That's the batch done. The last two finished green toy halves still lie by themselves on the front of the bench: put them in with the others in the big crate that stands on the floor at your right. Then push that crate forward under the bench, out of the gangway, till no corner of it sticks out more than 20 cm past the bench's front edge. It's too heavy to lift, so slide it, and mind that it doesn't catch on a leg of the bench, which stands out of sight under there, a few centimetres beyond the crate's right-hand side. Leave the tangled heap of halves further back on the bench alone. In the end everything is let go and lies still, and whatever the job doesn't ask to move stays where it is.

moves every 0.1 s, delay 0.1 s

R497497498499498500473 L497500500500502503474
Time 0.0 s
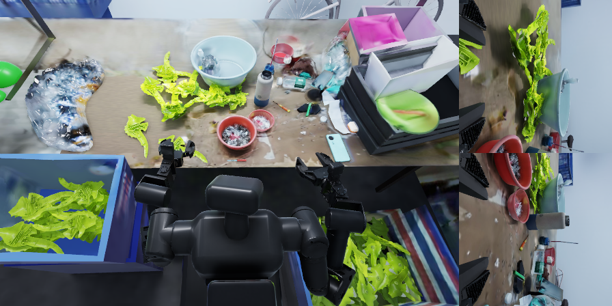C561 R591738384472524593596502529083e597756253 L448743405508530595600500492083e436767283

R495495497499495500474 L495499500499504506474
R492489496499492500477e522490503 L489500499498507510477
R491488494498491500488e528487505 L487498499498510512487e446479496
R491487492497490499500 L483498499499510515500e438471492
R488484491496487499500 L481499499498511516500
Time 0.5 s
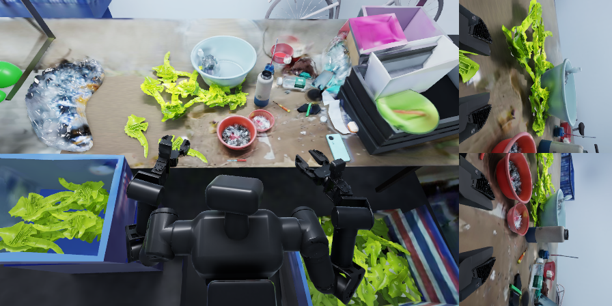C561 R586734381460527587591504541057e604753256 L445742404515533593597514480057e423762283

R487481492497486499500 L483501498497512516500
R488480492497487500500 L481499499498511517500
R500500500500500500500 L500500500500500500500
R500500500500500500500 L500500500500500500500
R491501495498496502500 L500499500500502503500
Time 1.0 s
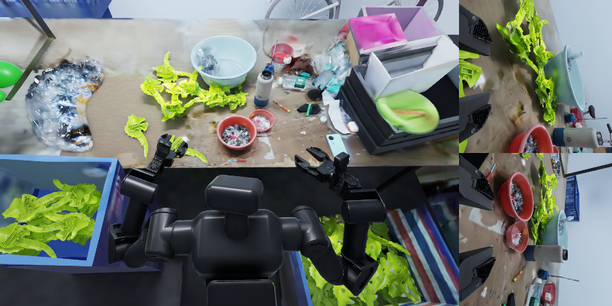C561 R581729378447530579584505555057e614749262 L445743404523537590592523467057e410754281

R498496499
L503501500
hold
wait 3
L506492506500501499500
L512486512501502498500
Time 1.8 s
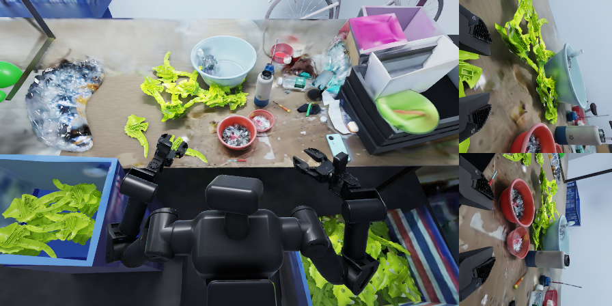C561 R580728378444531577582506557057e615749263 L445743404523538590591525467057e409753283

L521474522502504496500
L527468527501505495500
L530460532502506495500e506488561
L532458533503506495500e506482558
L531460533502505495500
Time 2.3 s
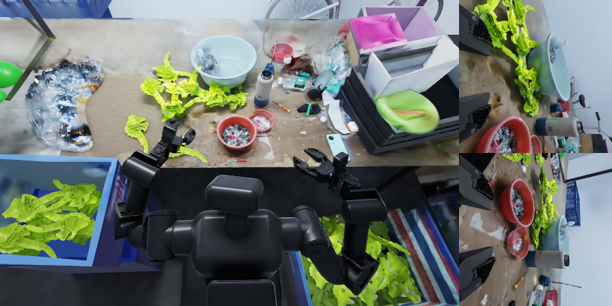C561 R580728378444531577582506557057e615749263 L456729416532534589590519460057e412751305

L533461532501506495500
L533459532502506494500e510474546
L532459532502506494500e507472540
L531462531502506495500
L532461531502506495500
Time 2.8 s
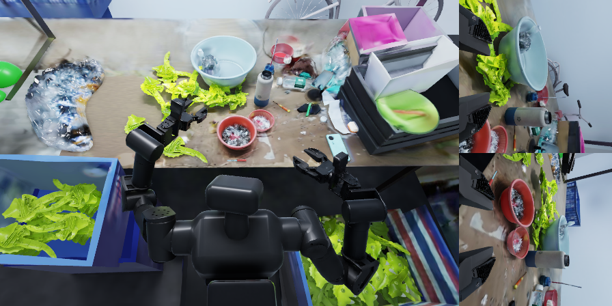C561 R580728378444531577582506557057e615749263 L472710432543528586587512452057e417740328

L532462532501506495500
L531461532501505495500e511466530
L531461531502505495500e510465527
L531462531502506495500
L526469526501505496500
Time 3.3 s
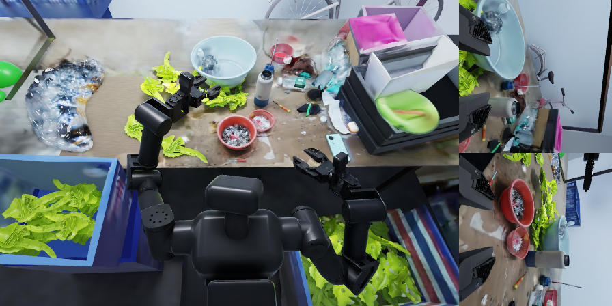C561 R580728378444531577582506557057e615749263 L488691448554521582583505444057e424725343

L521474521501503497500
L512484513
L507492506500501499500
L502498503
hold
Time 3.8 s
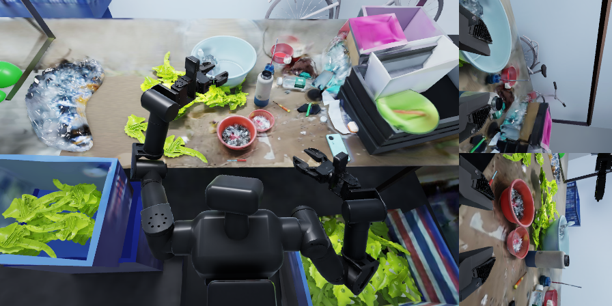C561 R580728378444531577582506557057e615749263 L495682455558518579581502441057e429716349

hold
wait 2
L495500497501501503500
L490500495501501507500
L480499493503500513500
L477499490504500516500
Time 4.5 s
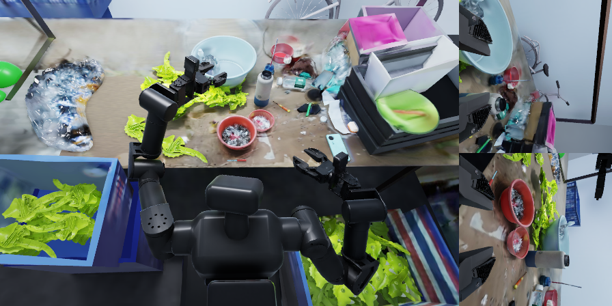C561 R580728378444531577582506557057e615749263 L493683454558521579579508440057e426714348

L472500488504500518500
L471500487504501520500
L470500487505501521500
L470500487505500521500
L470500486504500520500
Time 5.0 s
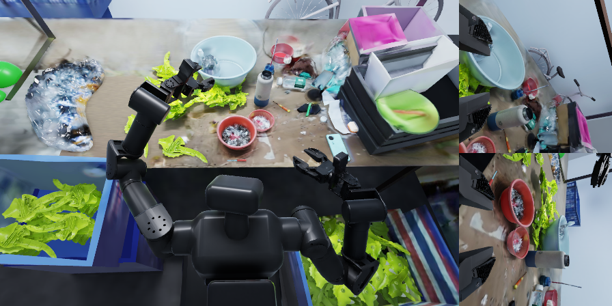C561 R580728378444531577582506557057e615749263 L479683448550533580571538440057e412703343

L470499486504500520500
L470500487505501520500
L471500487505501520500
L470501487504500521500
L471500486504501521500
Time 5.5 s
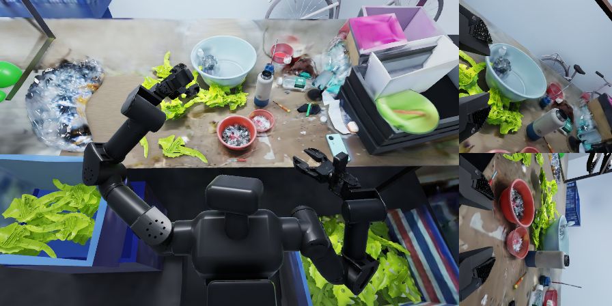C561 R580728378444531577582506557057e615749263 L465683441538543582551564443057e400693333

L470500486504501520500
L469500487505500520500
L471500487505500520500
L471501486504501520500
L470501486504501520500
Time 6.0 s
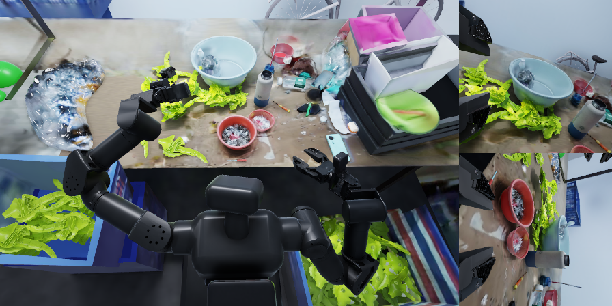C561 R580728378444531577582506557057e615749263 L450683434523547585524582448057e392686322

L470500486504501520500
L471501486504501519500
L470500487504500519500
L470501486504500520500
L471501486504501520500
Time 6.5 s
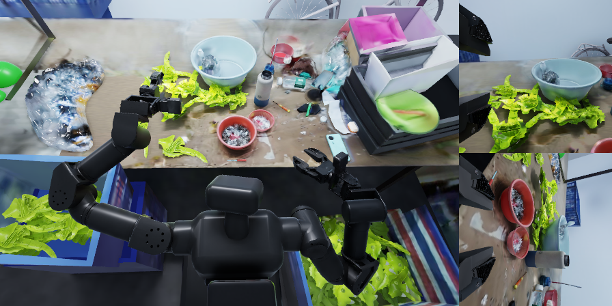C561 R580728378444531577582506557057e615749263 L436682427508546589492589455057e385686310

L471501486504501519500
L470501486504501519500
L471501486504501519500
L470501486504500519500
L471501486504500519500
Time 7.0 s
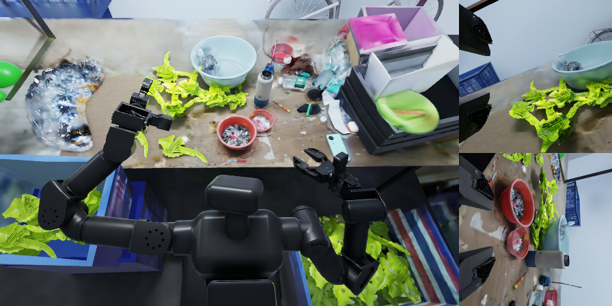C561 R580728378444531577582506557057e615749263 L421682421494539592460584462057e381689296

L471502486503500519500
L471502486503501520500
L470502486504501520500
L470502485504500519500
L471502485503500519500
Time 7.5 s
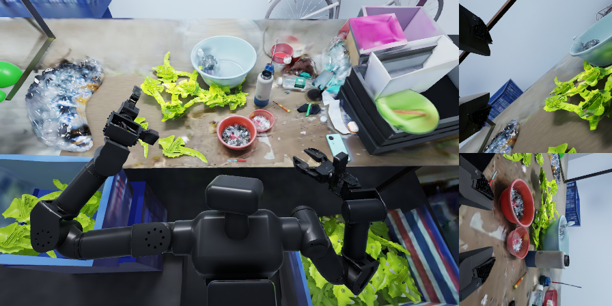C561 R580728378444531577582506557057e615749263 L407682414484527595432567469057e379692281

L471502486503501519500
L470501486504501519500
L469502484503500519500
L470503482502500520500
L471506479499502519500e509495465
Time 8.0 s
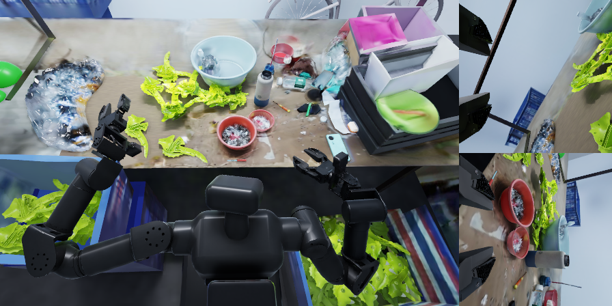C561 R580728378444531577582506557057e615749263 L392682407478514597412541474057e381695266

L471509477497502519500e511493464
L480506485498500512500
L485510483495502509500
L485514477491504511500
L481509479493501509500
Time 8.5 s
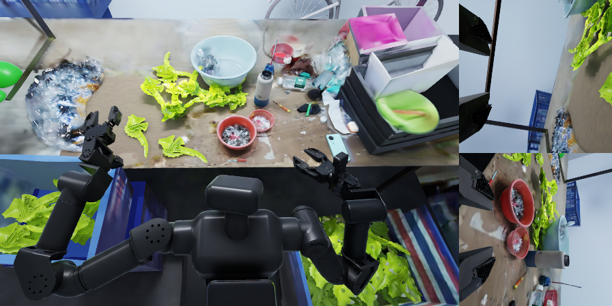C561 R580728378444531577582506557057e615749263 L383687398480515597404515478057e385693253

L488511479491503507500
L492518475486505506500
L490512480490502504500
L495512480489502502500e506485491
L499520475483504501500e505480494
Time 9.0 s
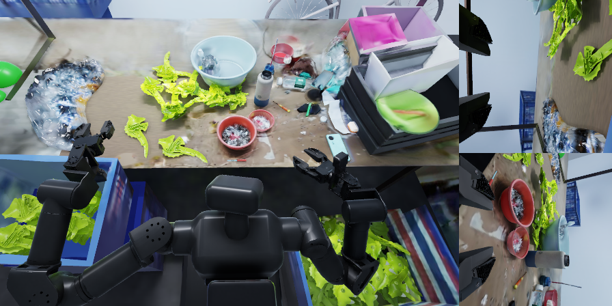C561 R580728378444531577582506557057e615749263 L378694387484530594402501482057e388689246

L499522472481504500500
L501520475481503499500
L503521475481503498500
L505520476481503498500
L505521476480503498500
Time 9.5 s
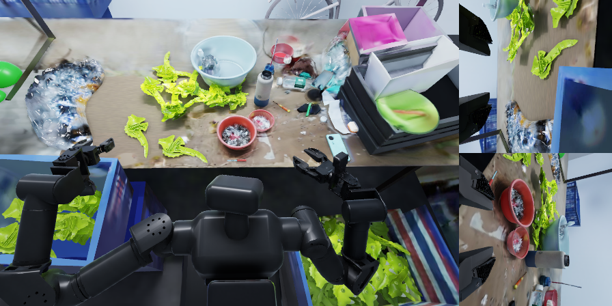C561 R580728378444531577582506557057e615749263 L379706373490560579401498489057e389680247

L504520479482503498500
L503513487489502499500e501482509
L503510489490501499500e503481506
L502511487489501499500
L502511488490501499500
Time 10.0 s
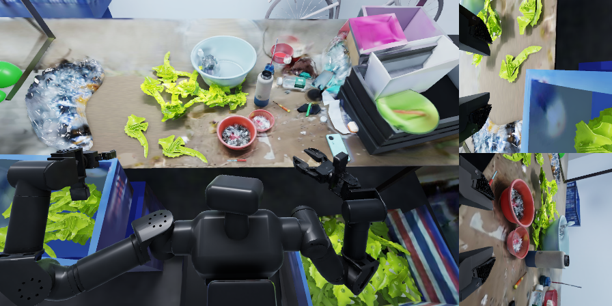C561 R580728378444531577582506557057e615749263 L380714364494579562400498493057e389671253

L503509491493501499500
L502505495496501499500e505486501
L501504496496501499500e507484500
L499505494495500501500
L501506494495500500500
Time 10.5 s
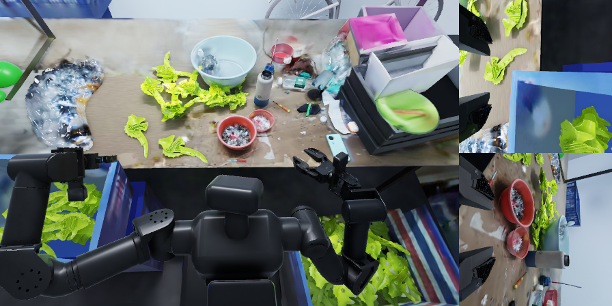C561 R580728378444531577582506557057e615749263 L381717361497585553400499495057e390665255

L501505494496501499500
L501503495497501500500e506486501
L501503497497500500500e508483500
L500503496497500501500
L501502498
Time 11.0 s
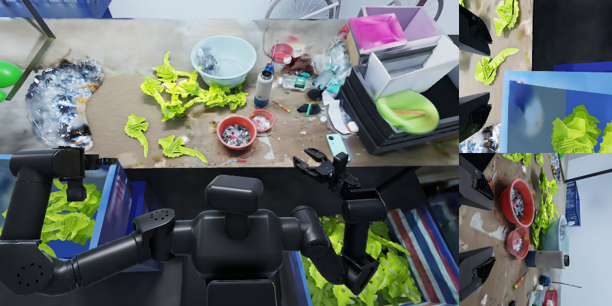C561 R580728378444531577582506557057e615749263 L381719358497588548400499496057e392661256

hold
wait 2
L500509496498501499500
L500517491497501499500
L500524488496501499500e502499495
L500525488496501499500e504497495
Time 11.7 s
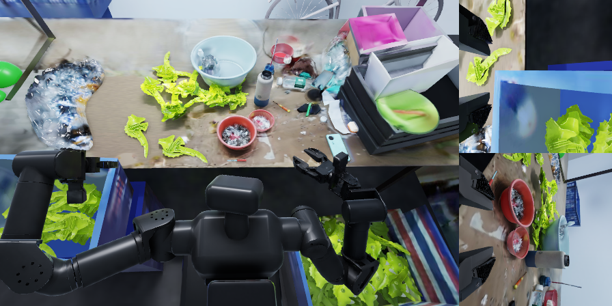C561 R580728378444531577582506557057e615749263 L381724356498589545400500497057e392661256

L498527487495500500500
L500527488496500499500
L500522493
L500518497499501500500
L501516499
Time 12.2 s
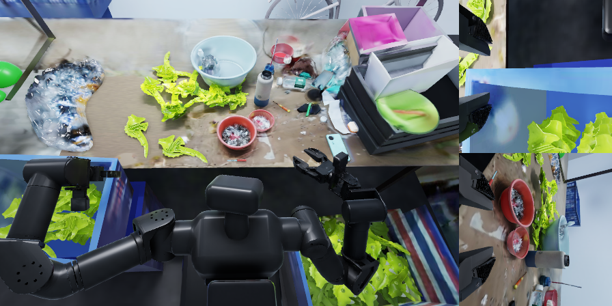C561 R580728378444531577582506557057e615749263 L381736351499592539400500498057e392662254

L501515500e500500500
L501511500e501499500
L500509499
L500508500
L500508500
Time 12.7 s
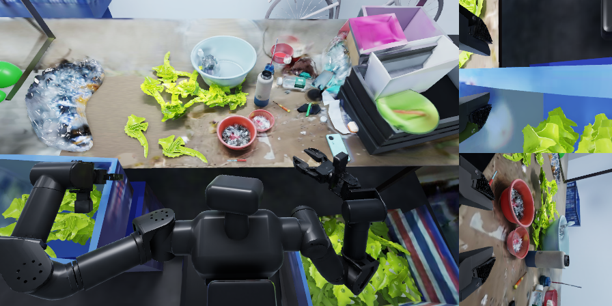C561 R580728378444531577582506557057e615749263 L381742351499592539400500499057e392663254

L501508500
L500506501
L500505501
L500505501
L501504501
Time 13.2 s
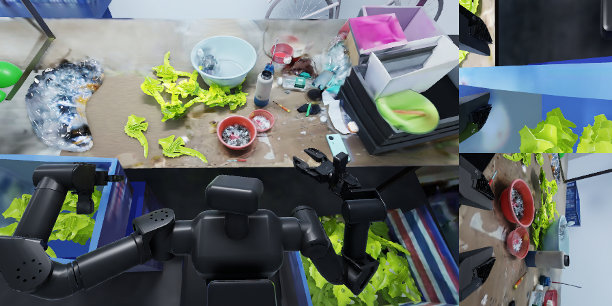C561 R580728378444531577582506557057e615749263 L381745351499592539400500498057e391664254

hold
hold
hold
L505500501
L508500501
L509500500
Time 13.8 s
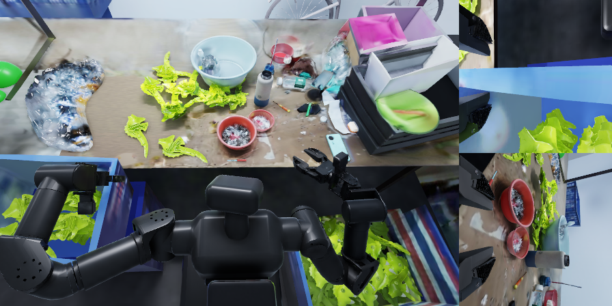C561 R580728378444531577582506557057e615749263 L382746351499592539400500498057e391664254

L508499501
L509499503500500498500
L512499504500501497500
L515499505500502497500
L518499506501502496500
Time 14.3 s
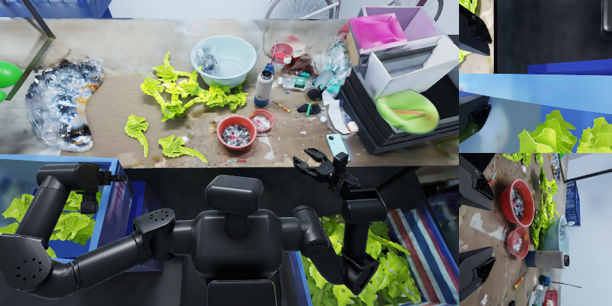C561 R580728378444531577582506557057e615749263 L383746351498592538400499498057e391663254

L519500507501502496500
L519500507501502496500
L520500507501502496500
L521500507501502495500
L522500507501503495500
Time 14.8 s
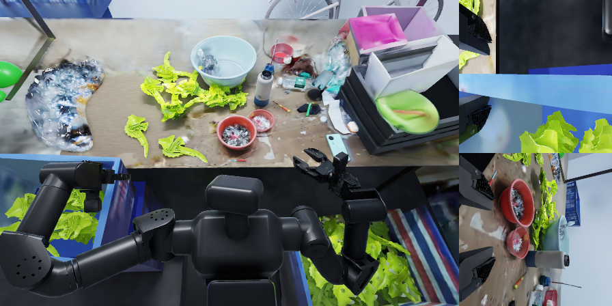C561 R580728378444531577582506557057e615749263 L387745353499592539400500498059e391663255

L521500506501503496500
L521500506501502496500
L521500506500502495500
L520500506500503495500
L517500504501502496500
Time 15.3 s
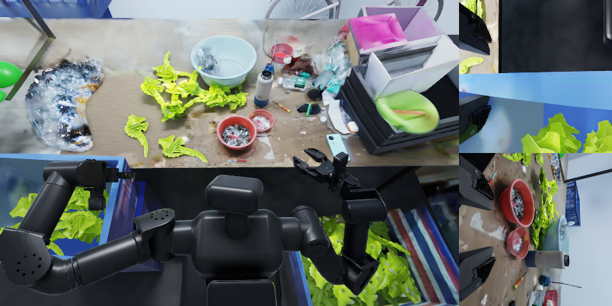C561 R580728378444531577582506557057e615749263 L391745355502592539400502500059e390663257

L516500504501502496500
L518500504500502496500
L518500504500502496500
L516500503500502496500
L512500502500501497500
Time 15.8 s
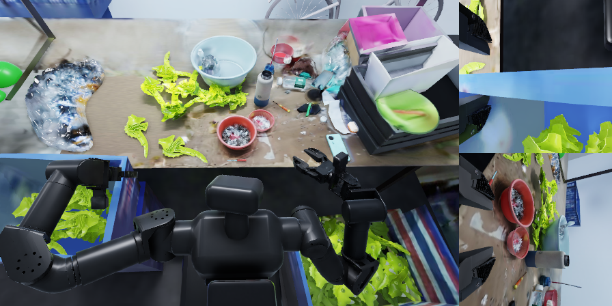C561 R580728378444531577582506557057e615749263 L394745356503592539400503501059e390664258

L512500502501501496500
L512500502501502496500
L512500502500502497500
L511501501500501497500
L511500501500501497500
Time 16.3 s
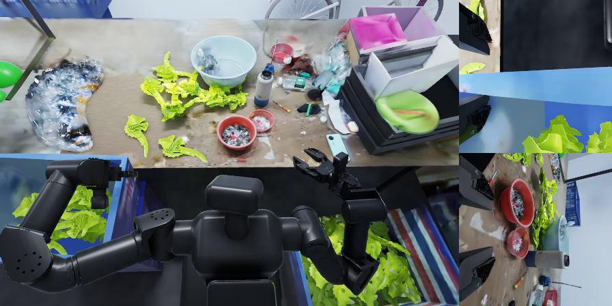C561 R580728378444531577582506557057e615749263 L394745356503592540400503501059e390664258

L511500501500501497500
L511500501500501497500
L507500500
L504500499500500499500
L500500497
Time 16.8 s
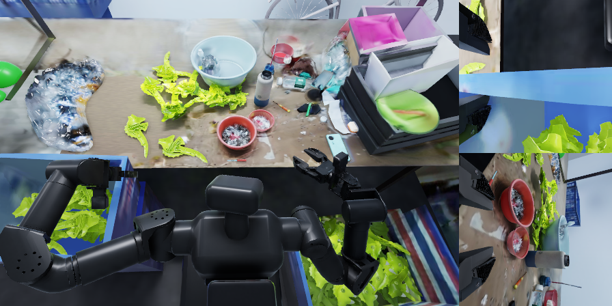C561 R580728378444531577582506557057e615749263 L394745356504592540400504500059e390664258

L499501497500500500500
L497501495499499501500
L495501493
L493500492
L492500492500499501500
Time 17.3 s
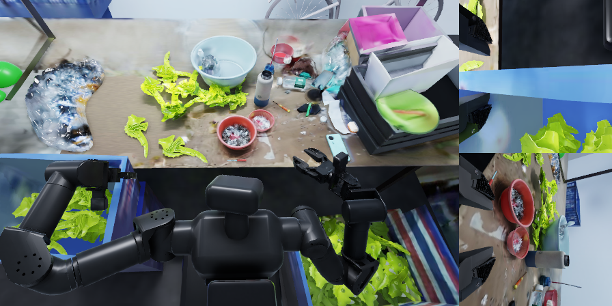C561 R580728378444531577582506557057e615749263 L392745354503592539400503500057e391663256

L492499492
L492499493500499502500
L492499493
L495500495
L494500497
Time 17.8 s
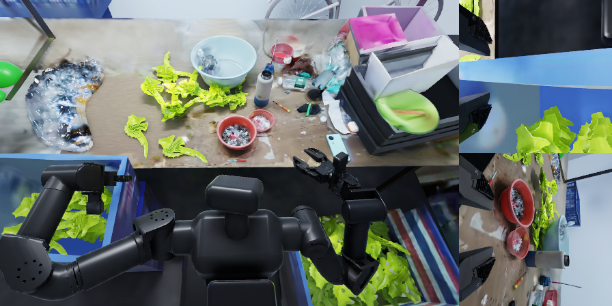C561 R580728378444531577582506557057e615749263 L389745351500592539400501498057e392663253

L493500499
L491500500
L491500501
L491500500
L488499500
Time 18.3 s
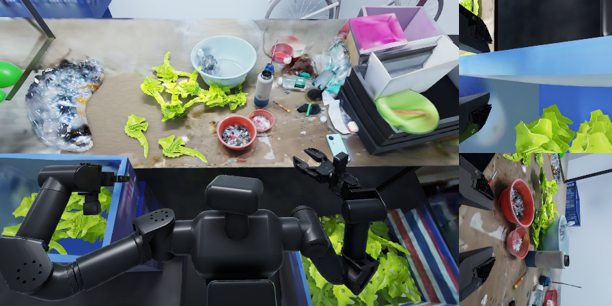C561 R580728378444531577582506557057e615749263 L387745350502592539400502499057e392663253

L488499500
L485499500500498503500
L483499500500498503500
L484499500500498503500
L487499499
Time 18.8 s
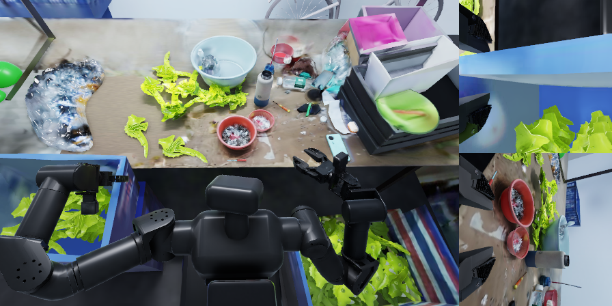C561 R580728378444531577582506557057e615749263 L385746351502592539400503499058e391664253

L490499499
L490499499
L490499499
L490499499
L490499499
L490499499
L490499499
R495500501500499500500 L494499499
R490499502 L498498499
R483499503499497500500 L503498500
R479499503499496501500e509495509 L508498500
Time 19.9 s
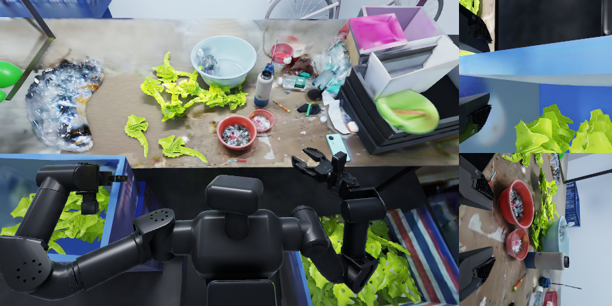C561 R578728378443531577582507557057e615749265 L385745351500592539400501498058e391664253

R474499504500495501500e510495510 L511496501
R471501505499494501500 L510493501
R465499506499493502500 L505487502
R464498506499494502500 L502483501
R463499506499493502500e509495522 L499477503
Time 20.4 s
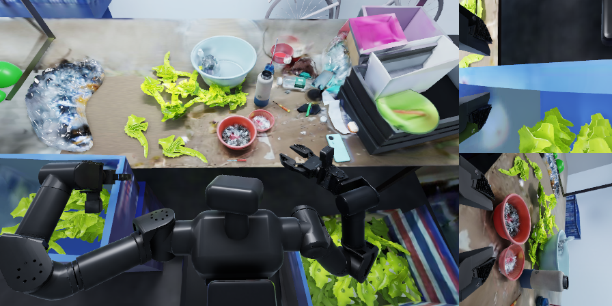C561 R563727381436530571576509565057e619748273 L389742351500592539400500498057e392661254

R464499506499493502500e511493522 L499474503
R464500506499493502500 L499471507
R463499506499493502500 L499470509
R463499506499493501500 L500476517499497500500
R463499506499493501500 L501482524498495500500e508474528
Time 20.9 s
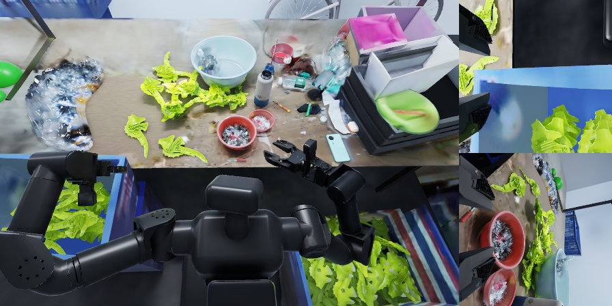C561 R545727384428529563568513572057e622746285 L389729354499592539400501497057e394656258

R463501505499493501500 L503493528498494499500e507475533
R463502505499494500500 L502499529498494500500
R463504505499494499500 L503503529497494500500
R463504505499493498500 L503503530497494500500
R464507505499493497500 L503504530497494499500
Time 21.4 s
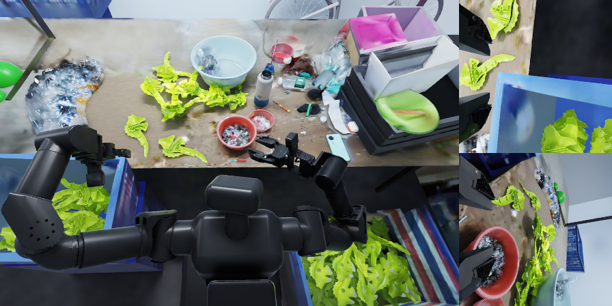C561 R527727387421530554560514579057e621745301 L390725369496593536401501486057e397646274

R464508505499493496500 L503504530497493499500
R464509505498493496500 L502504531497493500500
R464510505498494495500 L503505531497494500500
R465512505499494494500 L503508530497494500500
R465513504499494493500 L503510529498493500500
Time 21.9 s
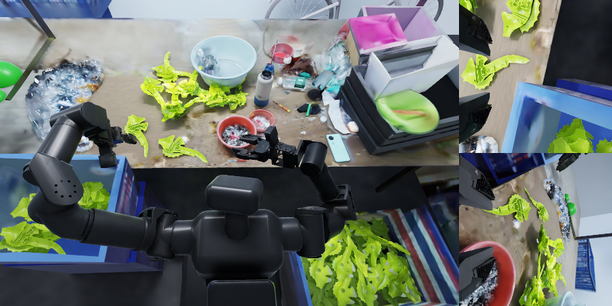C561 R509732390418537544551512585057e614743319 L392727384494595531403502474057e402641293

R466514504498494492500 L503513528498493500500
R467515504499494492500e482485533 L503515527497493499500
R468516505499494491500e484482531 L503518526497494499500
R469519504499494490500 L503520525497494500500
R468518504499494490500 L503522523497494500500
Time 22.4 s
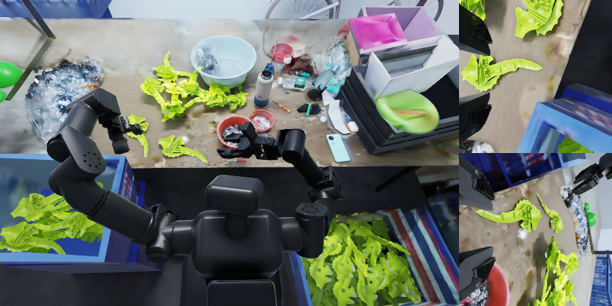C561 R493739392420549535544507590057e603738336 L393734398491596527407502463057e408642310

R469519504498495490500 L503523522498494500500
R469519504499495490500e477477527 L503523520498494500500
R472518505499495491500e481474524 L503521517498495500500
R484513504499497494500 L502513511498497500500
R486510502499497495500 L501511509498497500500
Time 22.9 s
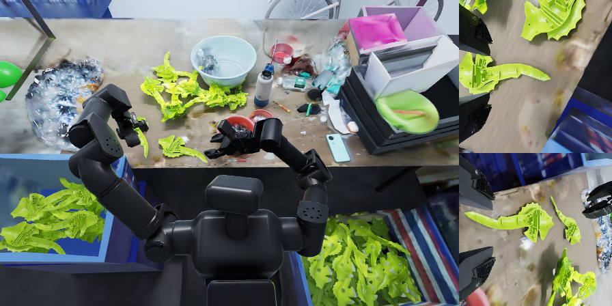C561 R478748394426562527536503593057e590729349 L395744408489597522411501454057e413647324

R485510503500497494500 L502510510499497499500
R484509501500497495500e489480513 L502511508
R489509502499498496500e494479511 L501508506499498500500
R493508505500499496500 L502506506
R493506502500499497500 L502505506
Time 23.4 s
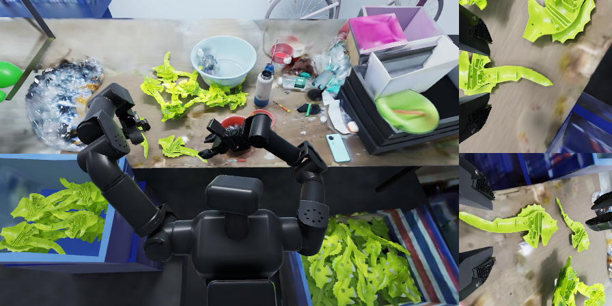C561 R471752395430567523532501595057e585722354 L395748411489597520413501450057e414651329

R493504500500499497500 L501504505500499500500
R497504501e499487505 L501503504
R497503501e501486505 L501502503
R498505504500500498500 L501503503
R496505501500499498500 L501502504500499500500
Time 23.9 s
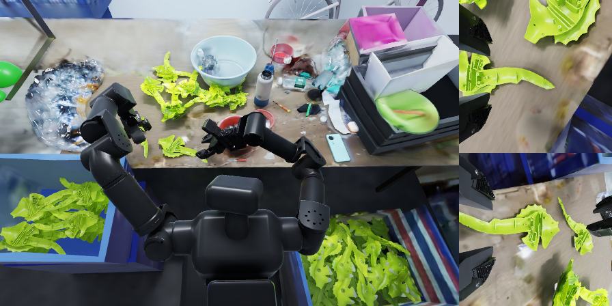C561 R468753395432570522531500595057e582718356 L395750413489597520414500449057e415653331

R496503501 L501502503
R498502501500499499500 L501501502
Re500492502 L501501502
Re501493502 L501500502
R502502501
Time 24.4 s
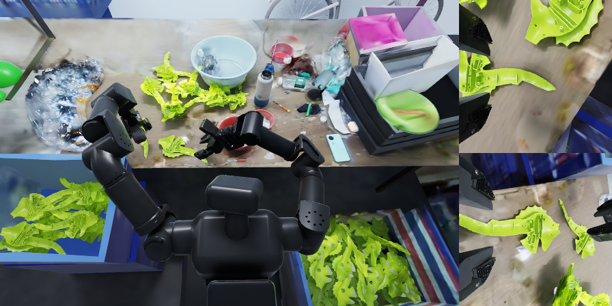C561 R467754395432571521529500596057e581716357 L395751413489597520415500448057e415654332

R501501501
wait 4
R495506501 L499508501
R489512502 L497516503
R482519501499501499500 L495524504
R479523502 L494528505
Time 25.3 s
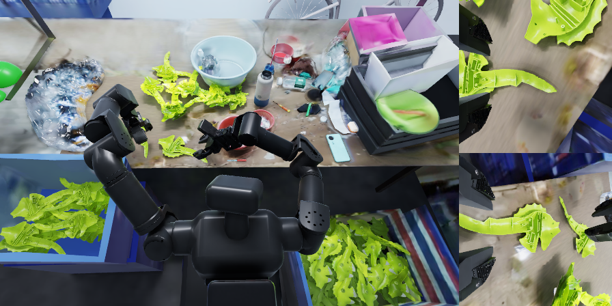C561 R464757396433571522530499595057e579716357 L395754415489597520414501448057e416656334

R481521503 L495527504
R486519503 L496524503
R487516503 L496521503
R487515503 L497520502
R492511502 L497513501
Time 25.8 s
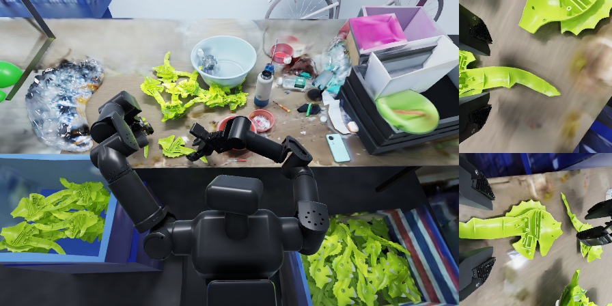C561 R455765398433571522530500595057e571718357 L393766417489597520414500448057e415663338

R496508500e499496501 L498508500
R498504500500500500460e502495502 L499503501499500500460
R501502502500500500460 L499501500499500500460
R502500502500500500461 L500500500500500500461
R501500501500500500475 L500501499500500500475
